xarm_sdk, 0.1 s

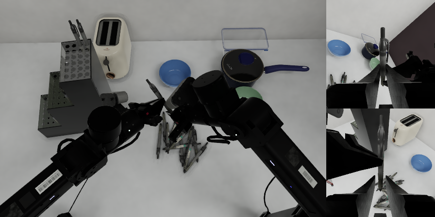R 289 -17 308, 40 60 -69, 81 -59 -5, 20. L 303 13 328, 69 -69 -23, -39 -62 68, 10. Camera 0 0 902, 44 1 -90, 0 -100 -1
right.set_servo_cartesian([288.9, -16.9, 307.8, -175.8, -46.2, 50.9])
right.set_gripper_position(196)
left.set_servo_cartesian([303.2, 13.4, 327.7, 108.9, -43.8, 31.6])
left.set_gripper_position(94)

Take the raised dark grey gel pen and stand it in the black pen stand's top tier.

right.set_servo_cartesian([287.6, -18.2, 308.9, -175.8, -46.2, 50.9])
right.set_gripper_position(215)
left.set_servo_cartesian([303.3, 13.5, 327.7, 108.9, -43.8, 31.6])
left.set_gripper_position(0)
